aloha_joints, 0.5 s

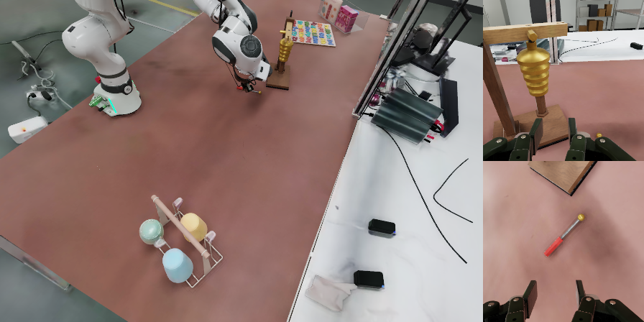R joints 0 17 20 -125 37 128 -66, 454 -240 129, -25 51 -82, 78 -39 -49, 49. L joints -58 23 -16 -121 96 118 -139, 388 -7 192, 92 -5 -40, -6 -100 -1, 36. Camera 848 -1136 859, -22 56 -80, 89 45 7
[-1.004, 0.402, -0.274, -2.113, 1.677, 2.052, -2.420, 0.40, -0.004, 0.295, 0.341, -2.177, 0.652, 2.236, -1.148, 0.55]

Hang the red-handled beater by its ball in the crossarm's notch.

[-0.943, 0.117, -0.249, -2.364, 1.811, 2.203, -2.450, 0.40, 0.105, 0.287, 0.313, -2.177, 0.500, 2.271, -0.770, 0.56]
